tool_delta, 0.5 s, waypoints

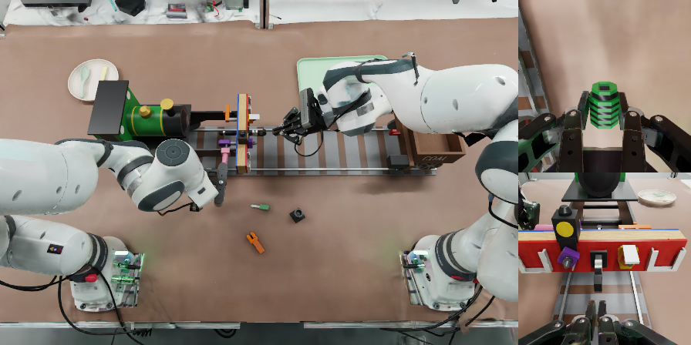R 51 893 480, -82 58 2, 1 -3 100, 4. L -193 954 275, 0 100 1, -7 1 -100, 31. Camera 1039, -1 94 35, 100 1 0

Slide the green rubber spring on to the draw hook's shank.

R500500500500500500500 L498500500500500501469
